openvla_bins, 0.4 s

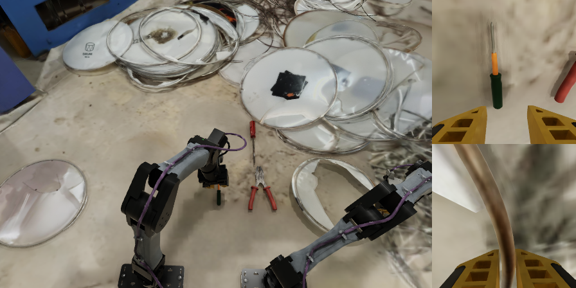R 587 228 938, -4 58 82, 94 29 -16, 10. L 8 146 956, 25 57 78, 97 -14 -21, 32. Camera 945, 1 -56 -83

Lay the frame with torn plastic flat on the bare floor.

96 119 108 130 134 133 0 95 133 109 128 113 127 87
